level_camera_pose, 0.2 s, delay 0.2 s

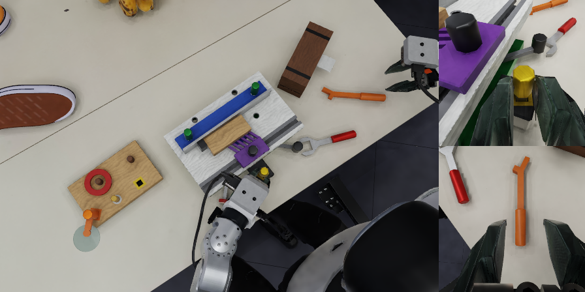R 351 675 311, -56 83 4, 10 2 100, 33. L 91 706 125, 51 36 78, 84 0 -55, 16. Camera 771, 1 97 25, 100 -1 0
R588669328444583504510502600033 L523676281551536578584500445016

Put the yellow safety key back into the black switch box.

R588669328444583504510502600034 L523677281551537578584499445000
